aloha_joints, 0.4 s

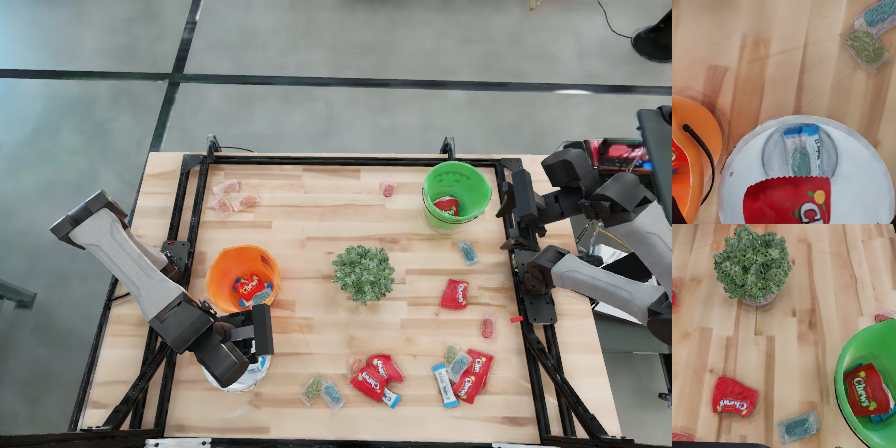R joints -53 41 55 -74 -31 -42, 65 -330 207, 2 67 -74, 100 -2 1, 74. L joints -41 89 73 -68 -13 -52, -181 263 146, 8 -23 -97, -98 -17 -4, 49. Camera -305 24 1045, 41 1 -91, 2 -100 -1
[-0.717, 1.555, 1.279, -1.179, -0.223, -0.901, 0.66, -0.927, 0.717, 0.963, -1.288, -0.539, -0.726, 1.00]

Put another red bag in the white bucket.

[-0.743, 1.593, 1.099, -0.980, -0.210, -0.893, 0.60, -0.927, 0.717, 0.963, -1.288, -0.539, -0.726, 1.00]
